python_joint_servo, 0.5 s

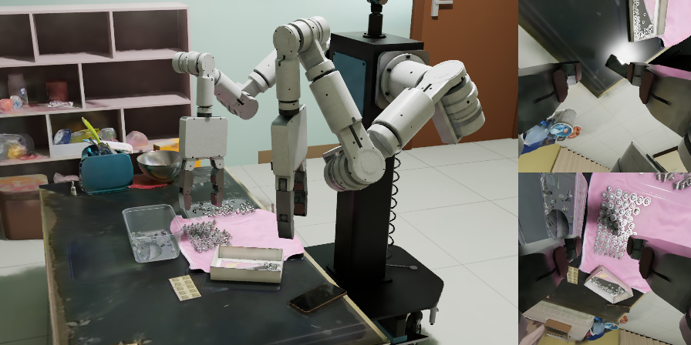R joints -37 97 68 -77 22 118 107, 546 -80 120, 10 14 -98, -96 -23 -13, 101. L joints -149 -74 113 -106 -69 148 -23, 445 430 261, -7 -3 -100, -65 -75 7, 102. Camera 986 1676 887, -32 -88 -34, -94 34 0
right.servo_j([-0.645, 1.684, 1.180, -1.336, 0.391, 2.051, 1.859])
right.gripper.move(0.101)
left.servo_j([-2.597, -1.286, 1.974, -1.855, -1.198, 2.577, -0.393])
left.gripper.move(0.102)

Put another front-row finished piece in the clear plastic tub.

right.servo_j([-0.604, 1.767, 0.965, -1.300, 0.502, 2.126, 1.469])
left.servo_j([-2.590, -1.289, 1.973, -1.862, -1.202, 2.579, -0.401])
